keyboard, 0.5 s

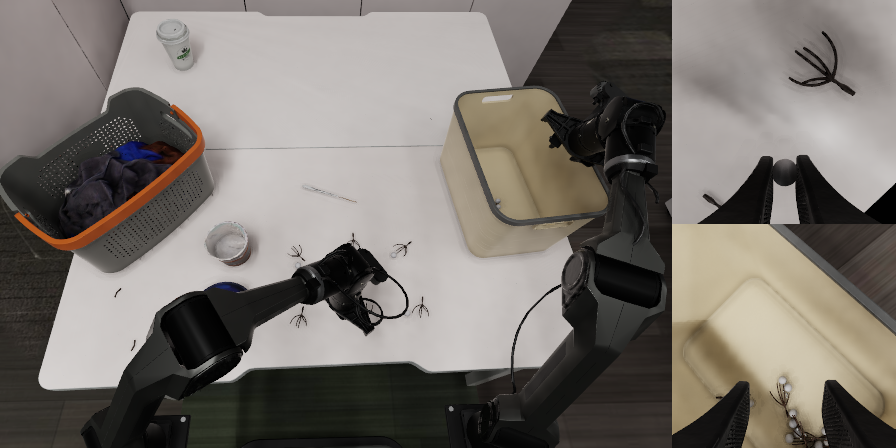R 481 611 513, 16 87 46, 77 18 -61, 39. L 41 812 242, 0 100 0, 60 0 -80, 13. Camera 866, 3 88 48, 100 -3 0

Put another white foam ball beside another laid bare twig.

L> d15 f26 w1 e1 x5
